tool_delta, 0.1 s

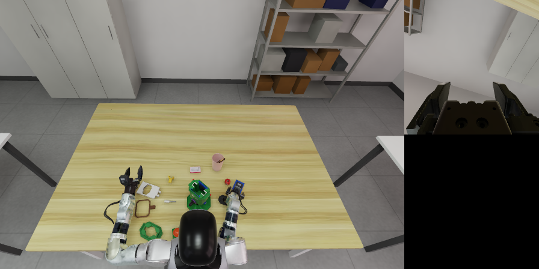R 232 1088 492, 32 72 62, -89 -1 46, 69. L -313 854 498, -1 -9 100, -94 33 2, 62. Camera 1116, 2 76 65, 100 -3 0

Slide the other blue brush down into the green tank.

R500500500500500500499 L498500500500500500499
